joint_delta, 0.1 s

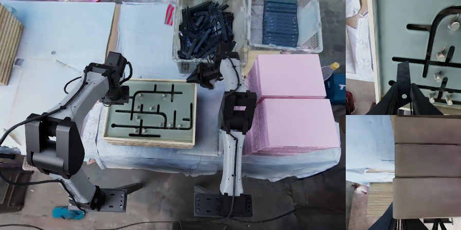R joints 0 164 138 -64 -50 89, 521 -102 162, 0 77 -64, -100 -1 -1, 6. L joints -10 115 84 -59 -8 -13, 375 190 248, 4 13 -99, 6 -99 -13, 17. Camera 103 -48 1006, 28 2 -96, 4 -100 -1

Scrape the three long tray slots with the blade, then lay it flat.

R500500500500500500494 L510470492500453501483
